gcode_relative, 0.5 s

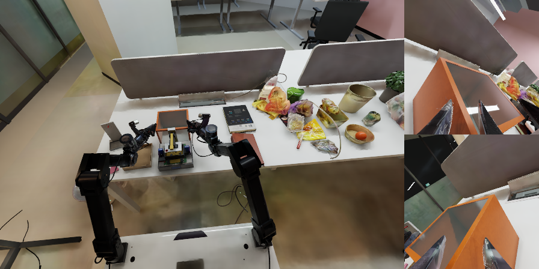R 580 -38 155, 82 57 1, 48 -67 -57, 41. L 574 176 159, 85 -53 4, -45 -66 60, 30. Camera -89 -68 831, 64 -3 -77, -9 -100 -3

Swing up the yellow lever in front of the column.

T1 G91 G1 X-24.1 Y-11.5 Z5.2 A-3.6 B-2.5 C7.0 S40.1
T2 G91 G1 X-54.2 Y1.6 Z10.6 A2.8 B-0.1 C1.5 S0.0
